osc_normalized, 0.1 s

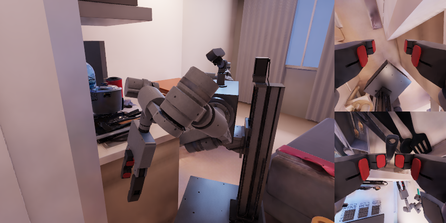R 430 -387 121, 13 74 -66, -98 18 0, 3. L 393 439 151, 28 2 -96, 63 -76 17, 106. Base. Head -13 40. Camera 9 1058 753, 30 -89 -34, -95 -32 0

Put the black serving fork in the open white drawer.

[0.020, 0.042, -0.031, 0.019, -0.008, 0.001, 1.00, 0.000, 0.000, 0.000, 0.000, 0.000, 0.000, -1.00, 0.000, 0.000, 0.000, 0.000, 0.000]
